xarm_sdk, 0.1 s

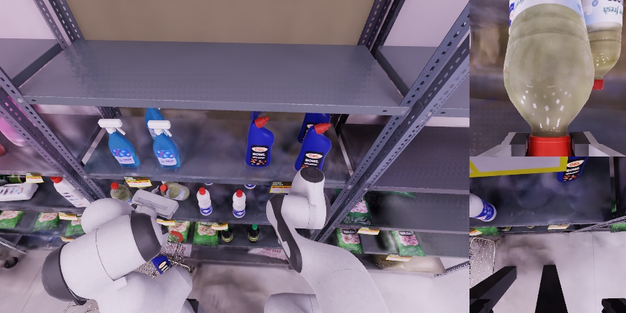R 334 -227 318, 4 0 -100, -2 -100 0, 78. L 450 338 263, 96 -29 5, 29 96 0, 29. Camera -82 -20 1149, 64 4 -76, 5 -100 0
right.set_servo_cartesian([334.2, -227.0, 317.5, -179.8, -2.1, -1.4])
right.set_gripper_position(849)
left.set_servo_cartesian([450.1, 337.5, 262.6, -3.1, 87.3, -19.9])
left.set_gripper_position(320)

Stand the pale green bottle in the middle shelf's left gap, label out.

right.set_gripper_position(850)
left.set_servo_cartesian([450.2, 337.8, 262.6, -3.1, 87.3, -19.9])
left.set_gripper_position(0)
